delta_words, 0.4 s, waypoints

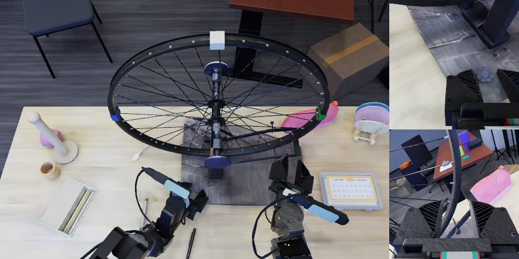R 267 858 364, 30 -3 95, 88 40 -27, 45. L -20 1078 357, 44 46 77, 86 1 -50, 45. Camera 1117, -2 88 48, 100 3 0

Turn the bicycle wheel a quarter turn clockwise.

R open 1 L left 2 up 1 near 7 tipaway 1 cw 1 tipright 1 open 2
